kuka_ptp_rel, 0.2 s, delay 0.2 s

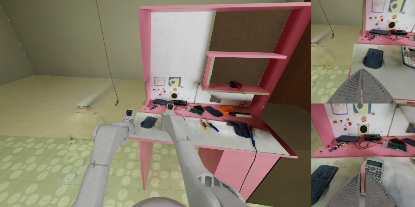R joints -51 22 -8 -83 2 -48 -33, 592 -84 57, 79 -15 -60, -20 -98 -1, 12. L joints 66 -1 9 -119 -5 69 8, 508 142 78, 80 -7 -59, -8 -100 0, 0. Base. Camera -117 26 607, 86 -1 -50, -1 -100 0

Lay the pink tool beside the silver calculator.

R: PTP_REL {A1 1.41, A2 -1.41, A3 -2.05, A4 6.07, A5 3.29, A6 5.23, A7 -2.26}
R: GRIP(8.1)
